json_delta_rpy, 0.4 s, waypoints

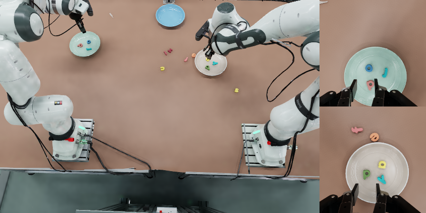R 437 -237 127, 3 -3 -100, 81 -59 4, 37. L 612 526 129, 2 1 -100, -91 -42 -3, 37. Camera -295 28 1174, 37 2 -93, 2 -100 -1

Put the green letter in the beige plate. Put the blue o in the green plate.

{"right": {"position": {"x": -7.0, "y": -1.0, "z": -5.8}, "rotation": {"roll": 1.7, "pitch": 1.8, "yaw": 0.8}}, "left": {"position": {"x": -3.9, "y": 0.2, "z": -6.4}, "rotation": {"roll": -0.6, "pitch": 1.1, "yaw": -0.1}}}
